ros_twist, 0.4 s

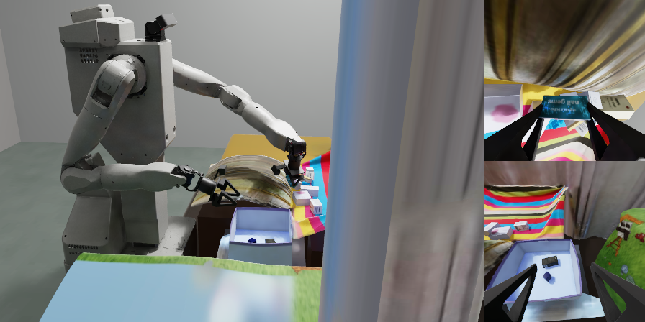R 443 -256 163, 92 -2 -38, -2 -100 0, 89. L 662 185 67, -9 38 -92, -40 83 39, 62. Camera 622 -1756 866, -10 93 -34, 99 10 0

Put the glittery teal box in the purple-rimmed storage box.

right_twist: {linear: {x: 0.000, y: 0.000, z: 0.000}, angular: {x: 0.00, y: 0.00, z: 0.00}}
right_gripper: {position: 0.089}
left_twist: {linear: {x: 0.006, y: -0.005, z: 0.038}, angular: {x: 0.00, y: -0.01, z: 0.00}}
left_gripper: {position: 0.058}
